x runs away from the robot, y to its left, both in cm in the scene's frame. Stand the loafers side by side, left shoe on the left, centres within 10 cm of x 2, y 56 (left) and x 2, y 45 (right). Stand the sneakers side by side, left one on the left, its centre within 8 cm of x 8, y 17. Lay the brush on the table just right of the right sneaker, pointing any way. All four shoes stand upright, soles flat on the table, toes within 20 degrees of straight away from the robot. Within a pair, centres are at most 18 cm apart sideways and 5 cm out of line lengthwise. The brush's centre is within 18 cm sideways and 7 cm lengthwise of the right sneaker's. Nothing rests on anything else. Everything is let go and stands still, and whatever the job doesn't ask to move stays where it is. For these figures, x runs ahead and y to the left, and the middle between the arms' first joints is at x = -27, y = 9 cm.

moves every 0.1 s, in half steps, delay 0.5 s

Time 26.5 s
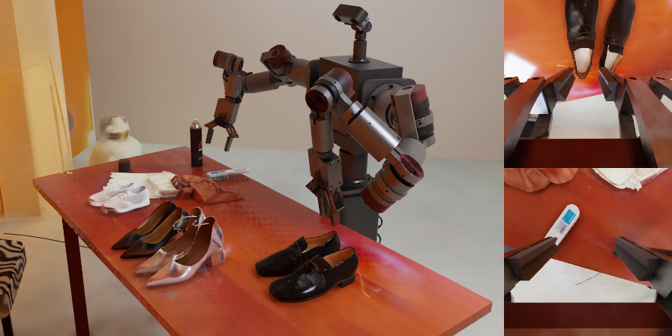C520 R464681806475596490422486561082e482633865 L551654590515595528452482586037e586608553

R523518477488534487500e502496507
R525516479490532488500e502496507
R523514483492530486500e500496504
R518512485493524489500e500498504
R514510490495518492500e502498505
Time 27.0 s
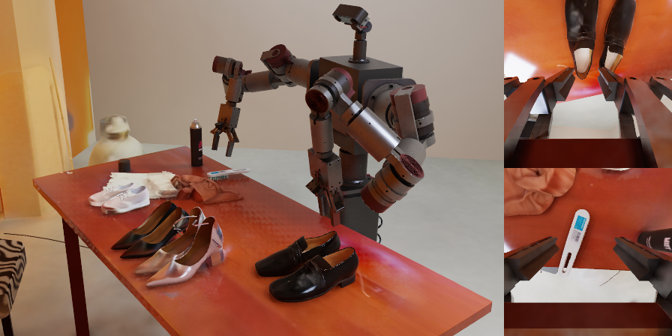C520 R469685800481597485443501582082e482632866 L551654590515595528452482586037e586608553

R510506495498510495500e501498503
R505502498e500498500
hold
hold
hold
